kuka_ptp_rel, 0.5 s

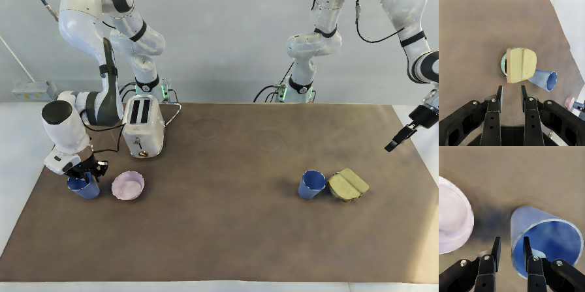R joints -12 18 7 -108 -11 128 -12, 635 -481 96, 4 -12 -99, 25 -96 13, 30. L joints 7 3 20 -120 -46 116 20, 550 568 183, 36 -53 -77, 43 -64 64, 30. Camera 1047 -36 891, -58 1 -82, 0 100 1

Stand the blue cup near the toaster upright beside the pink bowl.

R: PTP_REL {A1 0.24, A2 -3.38, A3 0.35, A4 4.10, A5 1.59, A6 -7.79, A7 -0.86}
R: GRIP(48.2)
L: GRIP(30.2)
